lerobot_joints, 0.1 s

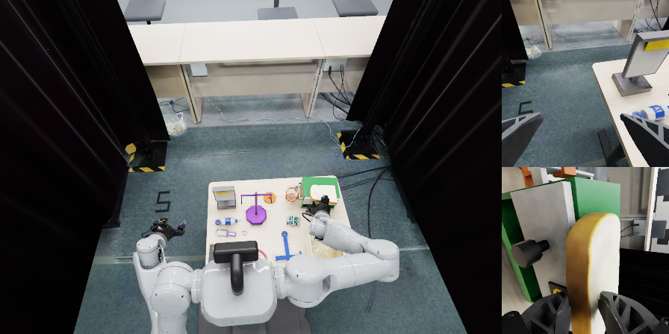R joints -37 -10 -9 -107 22 39 -29, 453 -441 163, 81 -31 -50, 46 -17 87, 26. L joints 119 -78 -123 -132 1 49 -46, 353 315 227, 77 -19 -61, -23 -97 1, 79. Camera -155 -43 1414, 56 -1 -83, -5 -100 -2
{"right_j1.pos": -36.8, "right_j2.pos": -10.4, "right_j3.pos": -9.0, "right_j4.pos": -106.7, "right_j5.pos": 22.0, "right_j6.pos": 38.8, "right_j7.pos": -28.7, "right_grip.pos": 33, "left_j1.pos": 118.9, "left_j2.pos": -77.9, "left_j3.pos": -122.8, "left_j4.pos": -132.1, "left_j5.pos": 1.2, "left_j6.pos": 49.3, "left_j7.pos": -45.9, "left_grip.pos": 100}

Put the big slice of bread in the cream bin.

{"right_j1.pos": -36.6, "right_j2.pos": -10.5, "right_j3.pos": -9.0, "right_j4.pos": -106.6, "right_j5.pos": 21.8, "right_j6.pos": 39.0, "right_j7.pos": -28.0, "right_grip.pos": 0, "left_j1.pos": 118.9, "left_j2.pos": -77.9, "left_j3.pos": -122.8, "left_j4.pos": -132.1, "left_j5.pos": 1.2, "left_j6.pos": 49.3, "left_j7.pos": -45.9, "left_grip.pos": 100}
